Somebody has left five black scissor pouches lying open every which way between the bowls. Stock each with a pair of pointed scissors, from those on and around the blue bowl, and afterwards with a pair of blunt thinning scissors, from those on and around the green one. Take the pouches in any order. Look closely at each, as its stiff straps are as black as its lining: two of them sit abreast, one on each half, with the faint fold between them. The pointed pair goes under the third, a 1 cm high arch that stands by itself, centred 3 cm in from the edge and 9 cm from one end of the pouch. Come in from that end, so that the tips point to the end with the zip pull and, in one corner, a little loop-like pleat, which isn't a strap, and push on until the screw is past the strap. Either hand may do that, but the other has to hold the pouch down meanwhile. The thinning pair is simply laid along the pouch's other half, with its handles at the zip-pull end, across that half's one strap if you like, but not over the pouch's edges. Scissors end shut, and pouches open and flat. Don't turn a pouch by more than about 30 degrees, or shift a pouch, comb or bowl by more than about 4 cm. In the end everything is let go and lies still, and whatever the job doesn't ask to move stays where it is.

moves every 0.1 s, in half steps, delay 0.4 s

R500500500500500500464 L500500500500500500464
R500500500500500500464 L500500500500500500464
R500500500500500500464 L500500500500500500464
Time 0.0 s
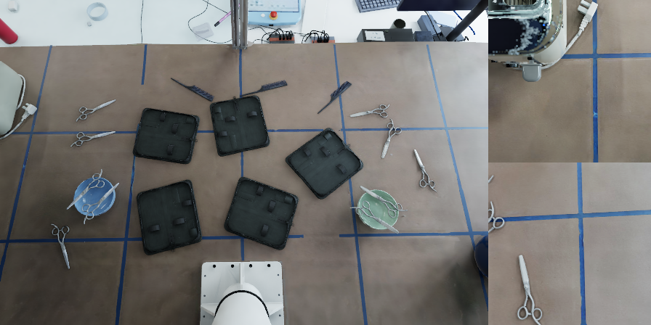C573 R702710331491600501600509501088 L288708324498600499600502500087

hold
R500500500500500500472 L500500500500500500480
R500500500500500500486 L500500500500500500495
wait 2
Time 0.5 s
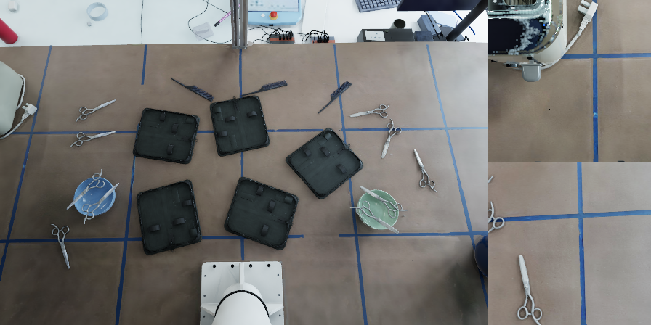C573 R702710331491600501600509501073 L288708324498600499600502500064

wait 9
L502502500500502500500
L508510496498510502500
L516522492498524502500
L526538483496540504500
L540552477496556506500
L549568469494572508500
L561580461492588508500
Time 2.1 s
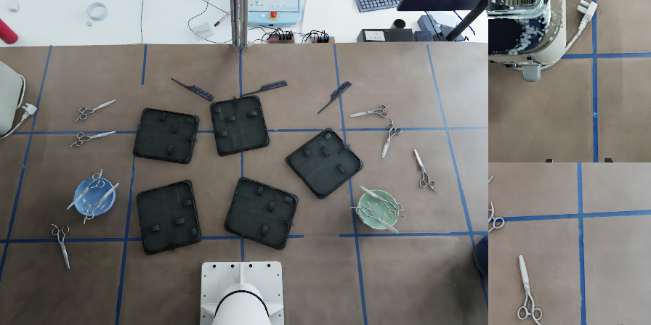C573 R702710331491600501600509501052 L288708324498600499600502498051

L571588453490602508500
L581594444488614508500
L589598436488624506500
L595598426486634506500
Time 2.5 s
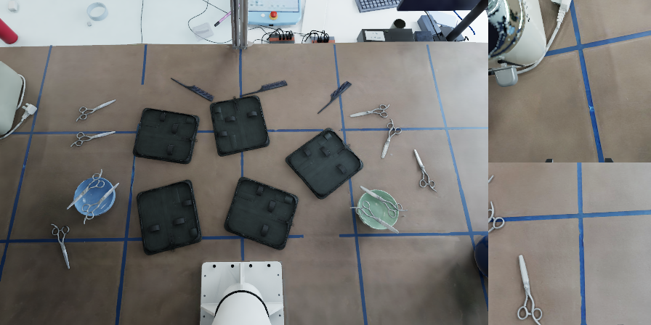C573 R702710331491600501600509501052 L292714322495600498597504478051

L600596418486642504500
L604592410486646502500
L608586404486650500500
L610580398486652496500
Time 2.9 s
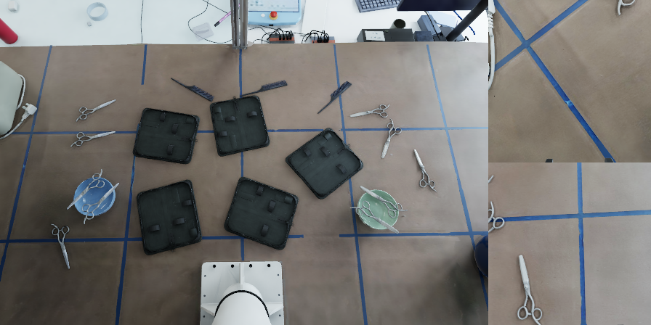C573 R702710331491600501600509501052 L303727314490599497573505432051

L612570392486652494500
L612560390488650492500
L608550388488646492500
L606540388490640490500
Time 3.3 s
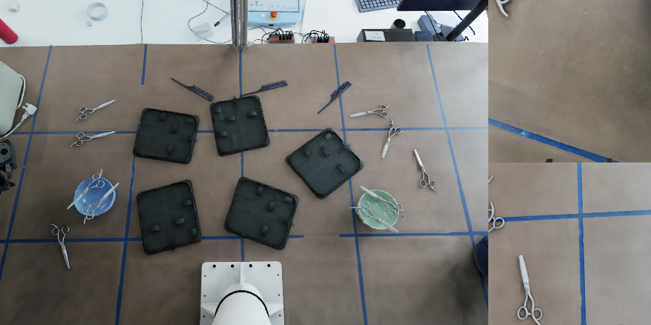C573 R702710331491600501600509501052 L313737305487599498528501404051

L600532390492632490500
L594522394492624488500
L586514400494614488500
L578508408494604486500
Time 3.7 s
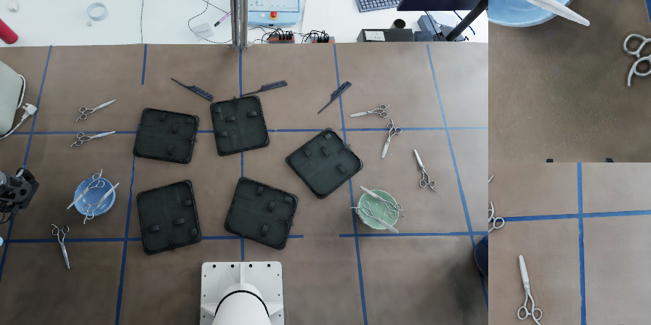C573 R702710331491600501600509501052 L328745290489599500460495409051

L568504419496590488500
L557500431496576488500
L545498445498560490500
L533496459498544492500
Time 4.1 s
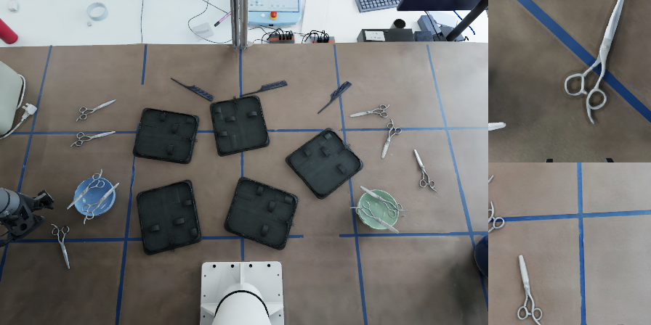C573 R702710331491600501600509501052 L339748278494600501420496440051

L522498476500528496500
L514498486500516498500
L508498492500508498500
L504498496
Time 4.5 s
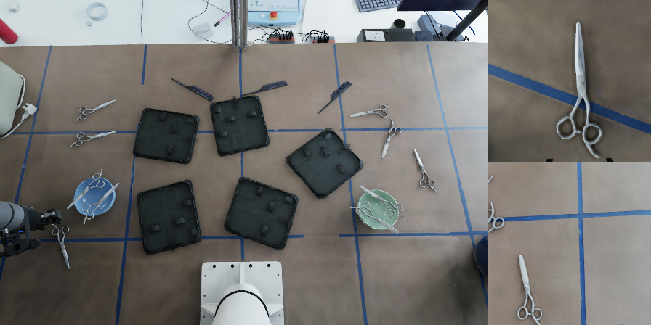C573 R702710331491600501600509501052 L346748270499600500406499467051

hold
hold
hold
hold
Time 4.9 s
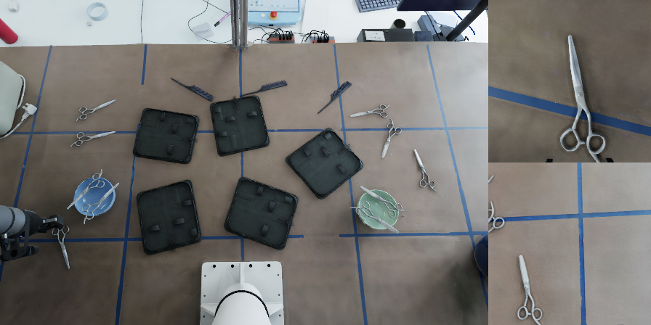C573 R702710331491600501600509501052 L347748268500600500404500473051

R496504508500498498500
R481514532502490494500
R457530569506478486500
R420552614512466480500
R371574657519452474500
R310598694527440471500
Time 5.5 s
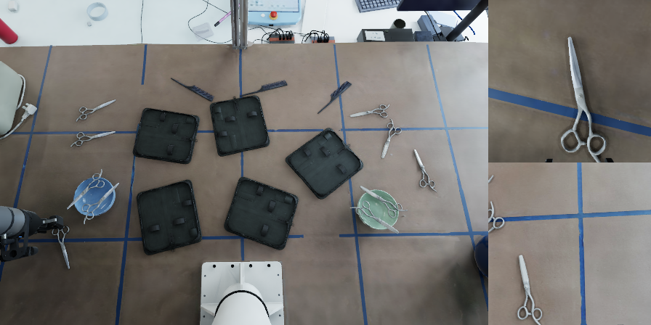C573 R702710332491600500600509502052 L348748268500600500403500474051

R333582659524450478500
R273596671530444481500
R322572622524460490500
R249590633532452493500
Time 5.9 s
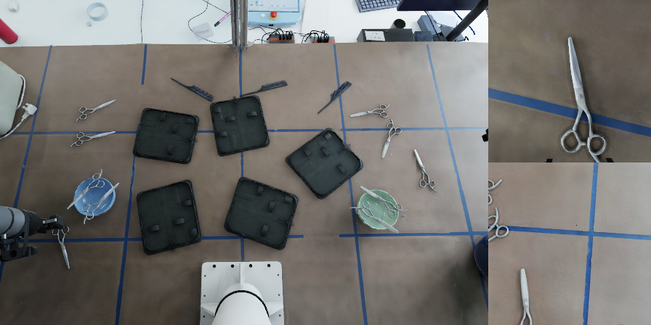C573 R694715343499600504599501514052 L348748268500600500403500474051

R300568596524462498500
R212588604534454503500
R269568573526464503500
R177584569534456513500
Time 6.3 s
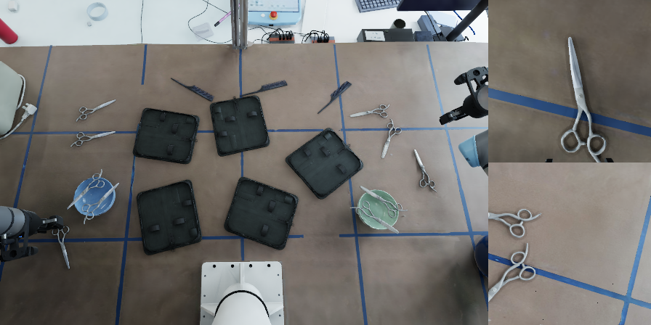C573 R668727365505598517592489537052 L348748268500600500403500474051

R243564545526466511500
R305546528520476510500
R230556511524470520500
R288542502518478516500
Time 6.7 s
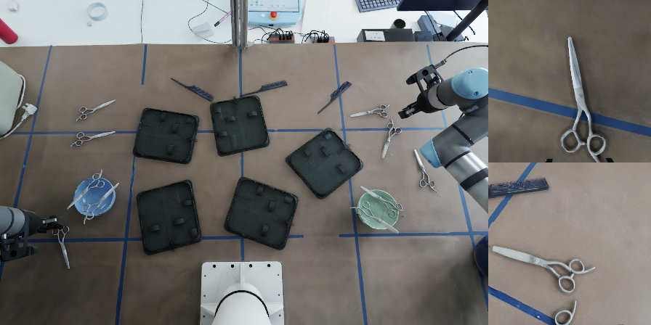C573 R642735375502596528586484549052 L347748268500600500403500474051

R182554480527468529500
R243542477520476524500
R169544445525472536500
R245532451519478530500
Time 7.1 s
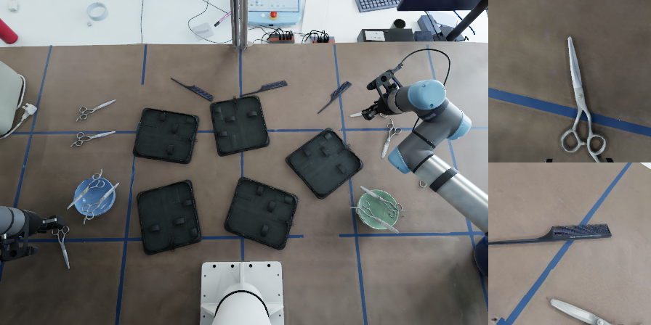C573 R612742380493593537579483558052 L347748268500600500403500474051

R192528418519476540500
R267518431515482532500
R232512403513482538500
R300506422509488530500
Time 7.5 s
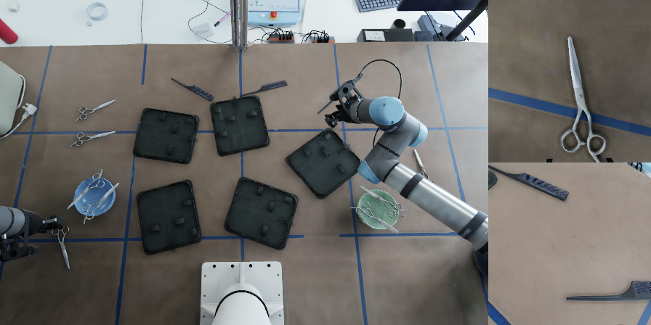C573 R574749377476586545573486566052 L347748268500600500403500474051

R284502404509488534500
R296498402507488534500
R328496411507490530500
R377496434504494522500
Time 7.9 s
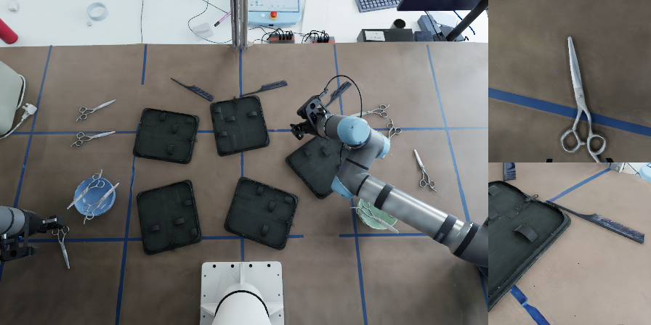C573 R543751367460579548569492572052 L347748268500600500403500474051

R425496458502496514500
R460498477500498506500
R480498488
R490500494
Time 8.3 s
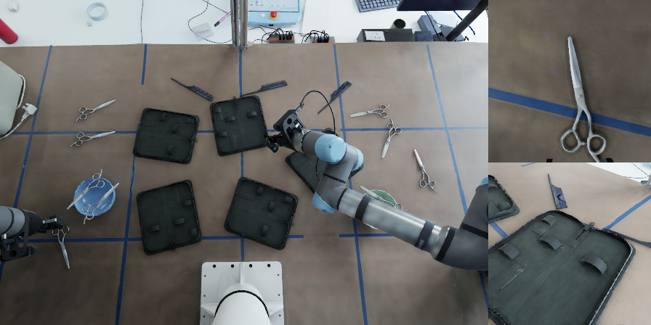C573 R521751357449571548567498574052 L347748268500600500403500474051

R494500498
hold
hold
hold
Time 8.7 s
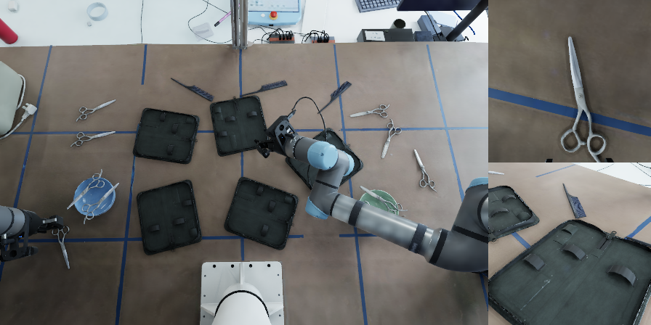C573 R516751354446570547566500575052 L348748268500600500403500474051

hold
hold
hold
R500508504500500500460 L498508498500500500521
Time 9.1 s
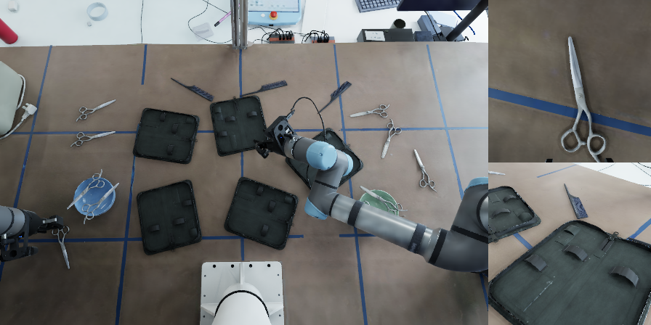C573 R515750354446570547566500575052 L348748268500600500403500474051

R498514508500498500460 L496516494500500500521
R496522510500498500460 L494524492500500502521
R494526512 L492530490500500502520
R496520510502498502460 L492526492500500502506
R498520510502498502470 L494526492
R498520508502498502485 L494524494
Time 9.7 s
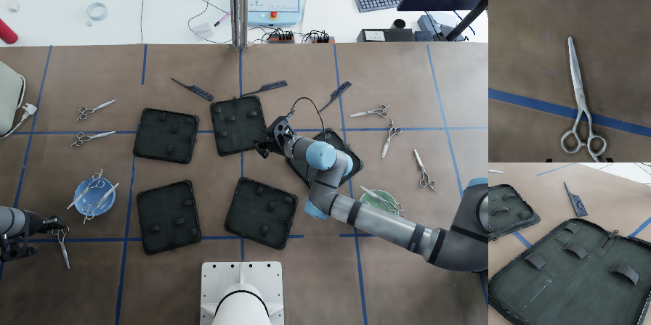C573 R516752354447570547566500575048 L347748268501600500403500474059

R498518506500498500488 L496522494
R498516504500500500492 L496522496
R498512502 L496522496
R498510500 L496522496
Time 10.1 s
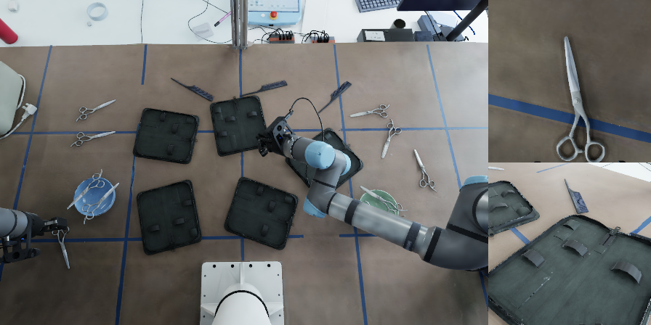C573 R515755355446570547565500576010 L347752267500600500403500474072

R498506500 L496518498
R498504500 L498518498
R498502500 L498516498
R500502500 L498516498
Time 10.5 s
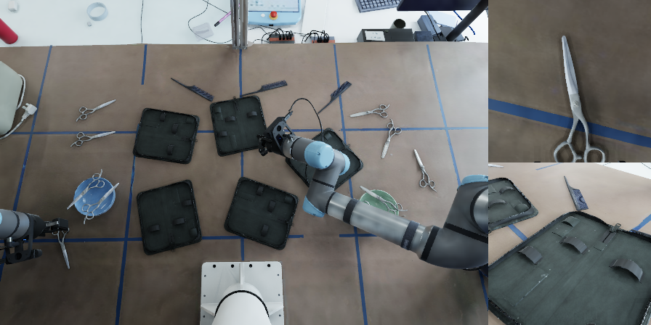C573 R515757356446570546565500576000 L346755266500600500403500474072

L498514498
L498514500
R500502500 L498512500
L498510500
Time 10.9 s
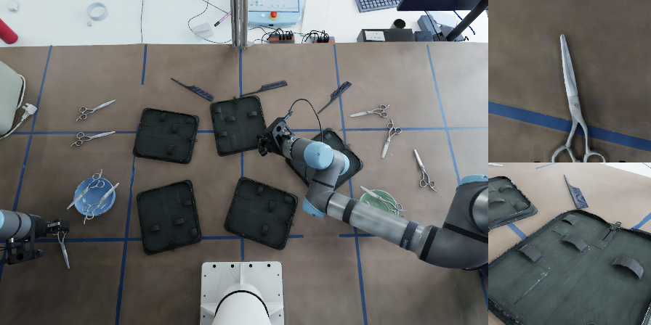C573 R515758356446570547565500576000 L346756266500600500403500474072

L500510500
L500510500
L500510500
R500502500 L500510500
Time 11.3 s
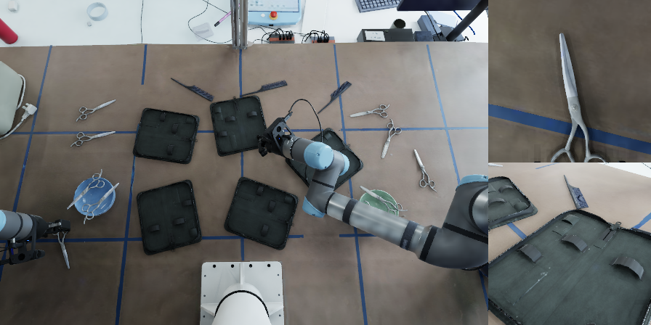C573 R515758356446570547565500576000 L346758266500600500403500474072

L498508500
L498508500
R500502500 L498508500
R500504500 L498510500
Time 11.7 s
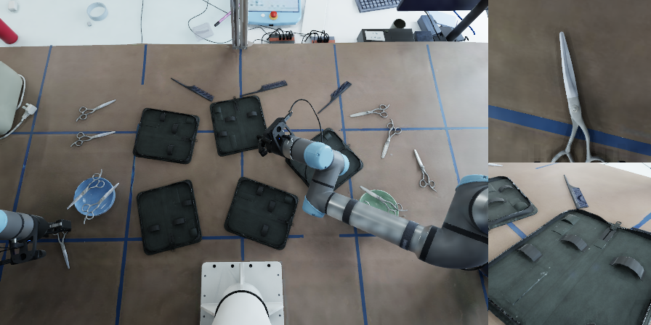C573 R515758356446570547565500576000 L346759266500600500403500474072

L500508500
R500504500 L500506500
R500506500498502502500
R500506498
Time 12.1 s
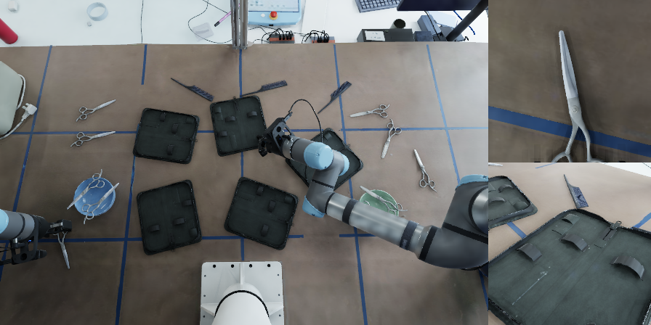C573 R515758356446570547565500576000 L346760266500600500403500474072

R500506498
R502506498
R502506498
R502506498
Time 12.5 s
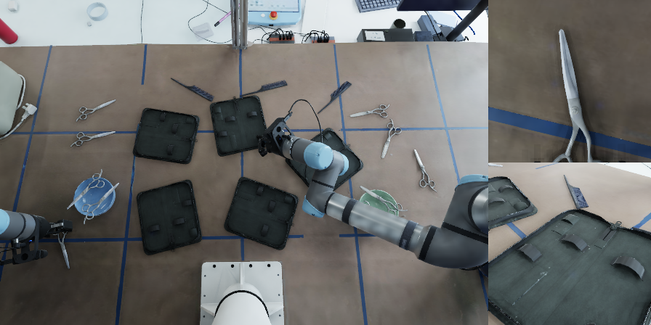C573 R515758356445570547565500576000 L346761266500600500403500474072

R502506498
R502506498
R502506498
R502506498
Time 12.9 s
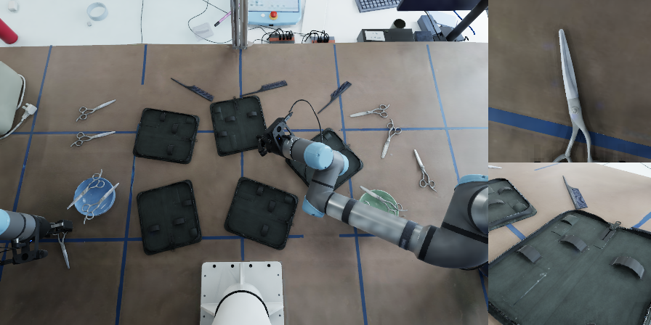C573 R515758356445569547566501575000 L346761266500600500403500474072

R502506498
R502506498
R502506498
R502504498
R504504496
R504506496 L500500500500500500476
R504506496 L500500500500500500476
R504506496 L500500500500500500476
R504506498
R504506498 L500500500500500500491
R504506498 L500500500500500500492
R504506498 L500494500500500500492
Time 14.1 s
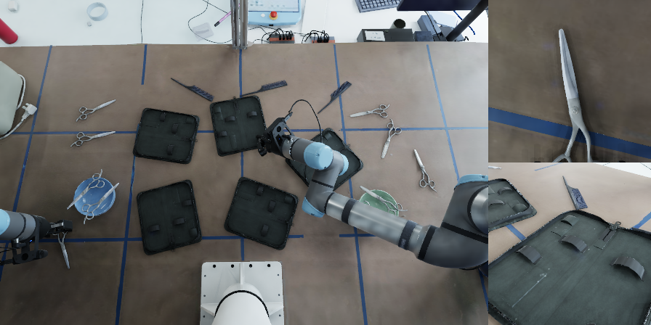C573 R515758356445569547566501575000 L346761266500600500403500474057

R504506496 L500490500
R504506496 L500478500
R504506498 L498468500
R504506498 L496462498
R504506498 L496458498
R504506498 L496456498
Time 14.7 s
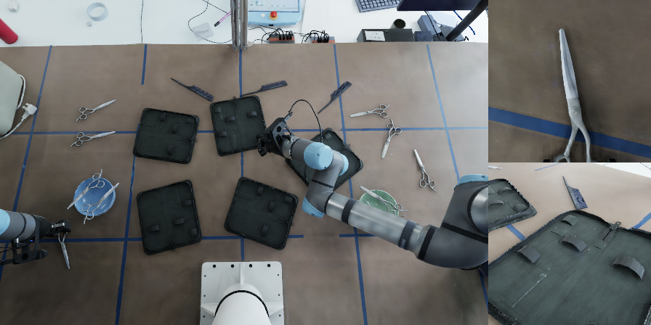C573 R514758356445569547566501575000 L346760266500600500403500474056

R504506498 L498454498
R504506498 L498454500
R504506498 L498452500
R504506498 L498452500
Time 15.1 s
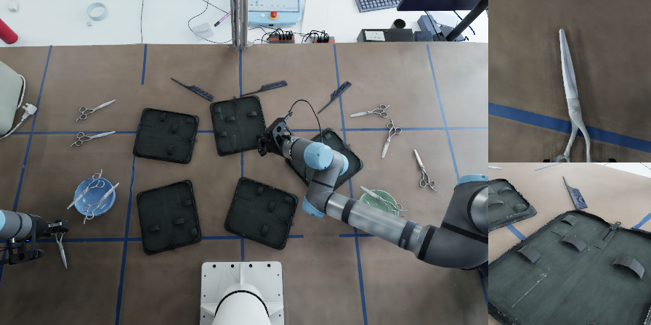C573 R514758356445569547566501575000 L346756266500600500403500474056

R504506498 L498452500
R504506498 L498454498
R504506498 L498454498
R504506498 L498454498
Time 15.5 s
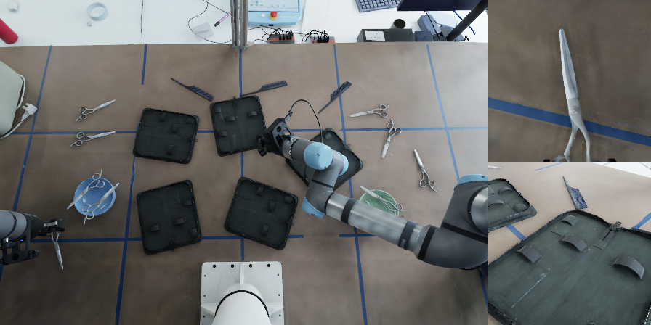C573 R514758356445569547566501575000 L346750266500600500403500474056

R504506498 L498454498
R504506498 L498454500
R504506498 L498454500
R504506498 L498464500
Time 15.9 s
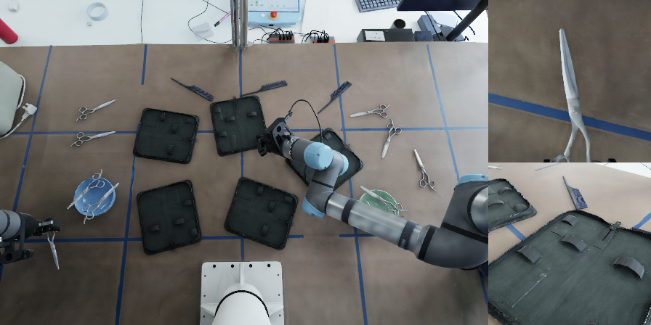C573 R514758356445569547566501575000 L346745266500600500403500474056

R504506498 L498474498
R504506498 L498484498
R504506498 L498492498
R504506498 L498496498
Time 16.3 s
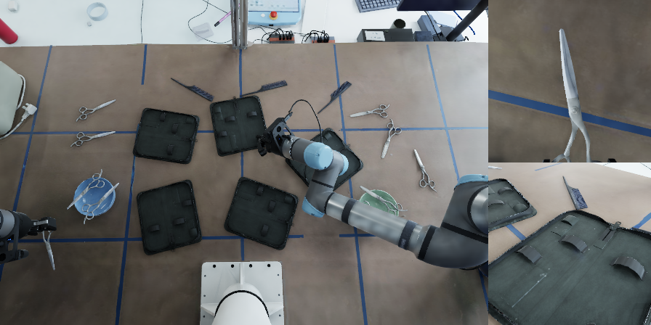C573 R514758356445569547566501575000 L346740266500600500403500474056

R504506498
R504506498
R504506498
R504506498
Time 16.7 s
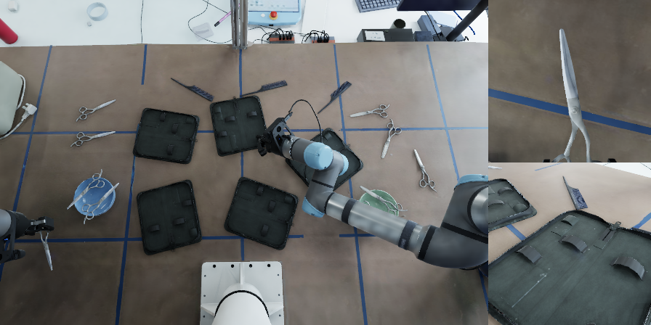C573 R514758356445569547566501575000 L346738266500600500403500474056

R504506498
R504506498
R504506498
R504506498
R504506498 L504502504500498500490
R504506498 L514504510500492500490
R504506498 L530506517500482498490
R504506498 L551510529500470498490
R504506498 L573512541500460498490
R504506498 L595512550500448500490
R504506498 L613510558500438500490
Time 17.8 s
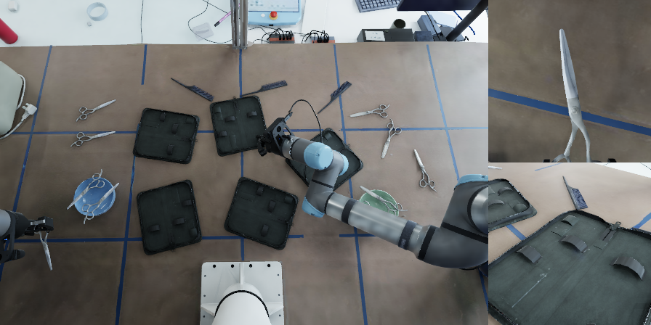C573 R514758356445569547566501575000 L346738266499600500404499472056

R504506498 L629506563500428500490
R504506498 L643502567500422500490
R504506498 L653496569500416500490
R504506498 L661488569500412500490
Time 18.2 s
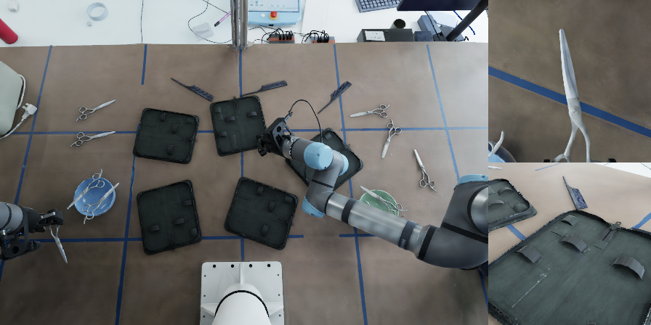C573 R514758356445569547566501575000 L355739271500600500410500455056

R504506498 L665480567500408500490
R504506498 L667472563500408500490
R504506498 L665464557500408500490
R504506498 L659456551500410500490
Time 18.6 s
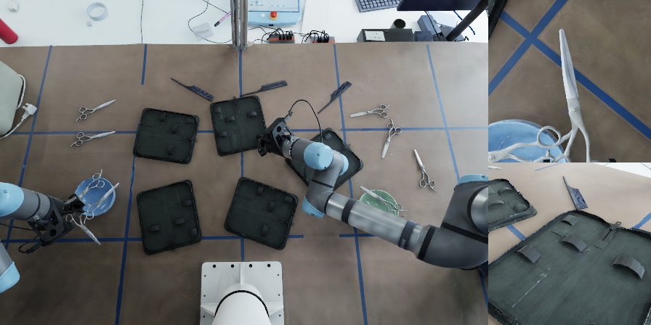C573 R514758356445569547566501575000 L372739279500600499430500429056

R504506498 L651452545500412500490
R504506498 L641448539500418500490
R504506498 L629448533500424500490
R504506498 L613450526500432500490
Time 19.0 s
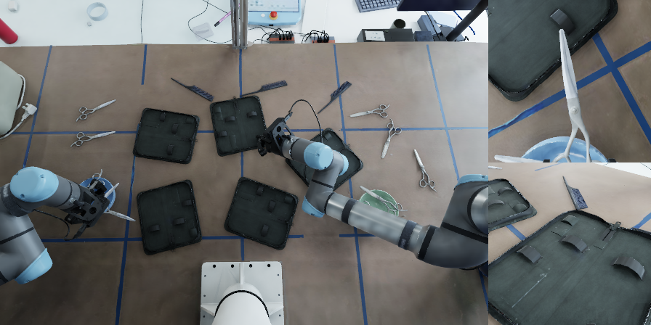C573 R514758356445569547566501575000 L389737286500600499458499409056

R504506498 L594454520500442500490
R504506498 L576462514500452500490
R504506498 L556472509500466500490
R504506498 L536480505500478500490
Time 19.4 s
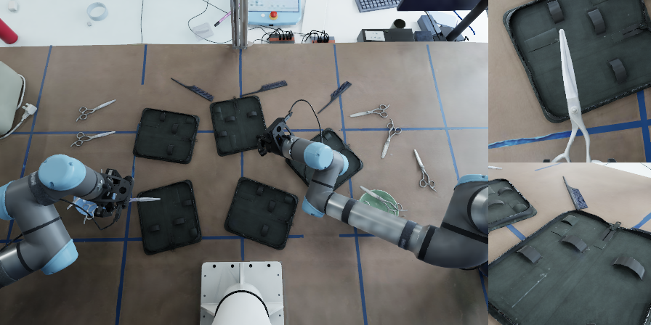C573 R514758356445569547566501575000 L406731291500600499491499400056

R504506498 L522488504500488498490
R504506498 L512494502500494498490
R504506498 L508496500
R504506498 L506498500
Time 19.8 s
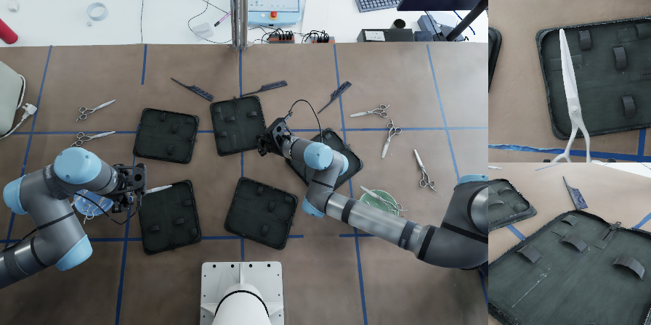C573 R514758356445569547566501575000 L415726293500600499512499401056

R504506498 L504498500
R504506498
R504506498
R504506498
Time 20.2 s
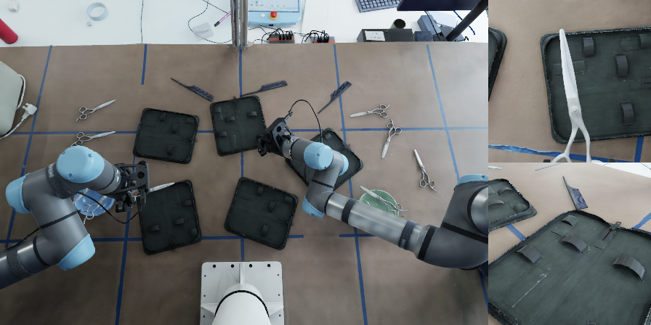C573 R514758356445569547566501575000 L417726293500600499516499401056

R504506498
R504506498
R504506498
R504506498
R504506498
R504506498 L502502502
R504506498 L508508506500494502490
R504506498 L518518514500486502490
R504506498 L530530521500476502490
R504506498 L545542531500464502490
R504506498 L561552539500454500490
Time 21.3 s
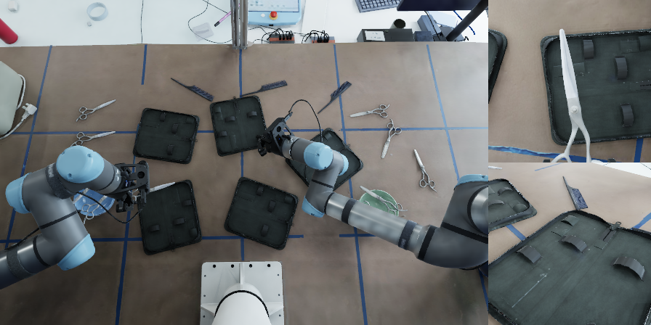C573 R514758356445569547566501575000 L418725293501600499516499401056

R504506498 L575562546500446500490
R504506498 L591568552500438500490
R504506498 L605572556498432500490
R504506498 L617574558498426502490
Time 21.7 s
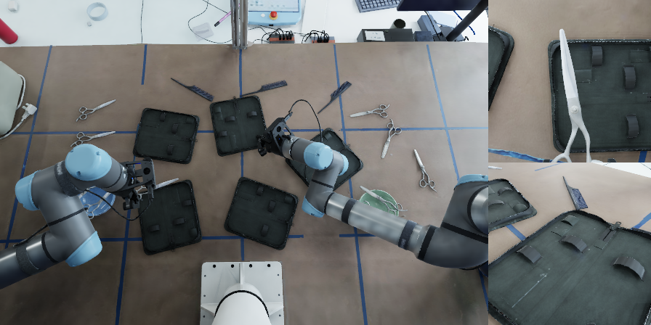C573 R514758356445569547566501575000 L422729296500600500527499404056

R504506498 L627572559498420502490
R504506498 L637570559498416502490
R504506498 L643566559498414502490
R504506498 L649560557500414500490
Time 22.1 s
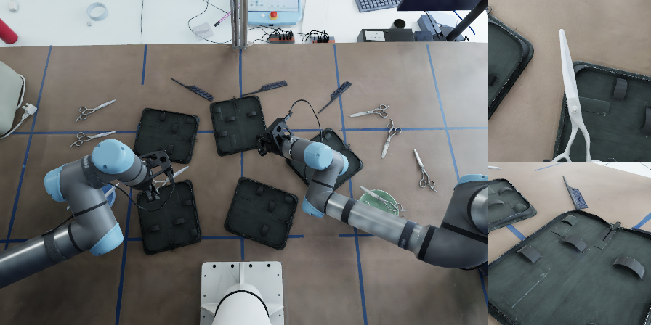C573 R514758356445569547566501575000 L433737303501600499551499414056

R504506498 L653554553500414500490
R504506498 L653548549500416502490
R504506498 L651540545498418502490
R504506498 L645534539498422502490
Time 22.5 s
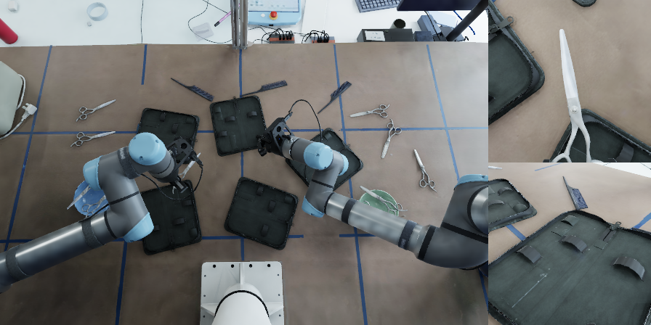C573 R514758356445569547566501575000 L449745310500600499577499437056

R504506498 L639526533498428502490
R504506498 L627520529498434500490
R504506498 L615516524500442500490
R504506498 L598512518500450500490
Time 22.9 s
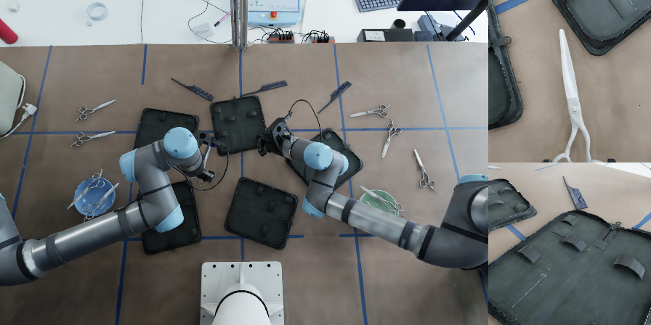C573 R514758356445569547566501575000 L465750315500600499593499463056

R504506498 L578508514500460502490
R504506498 L558506509500470502490
R504506498 L536504505500482500490
R504506498 L520502502500488500490
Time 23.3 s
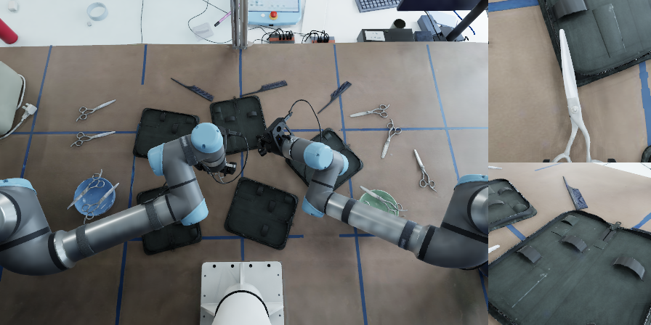C573 R514758356445569547566501575000 L481752319500600498600499491056

R504506498 L510502500
R504506498 L506502500
R504506498 L504502500
R504506498
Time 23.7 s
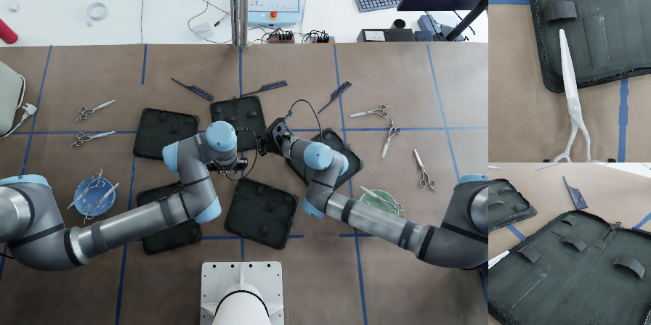C573 R514758356445569547566501575000 L489753321500600498600500505056

R504506498
R504506498
R504506498
R504506498
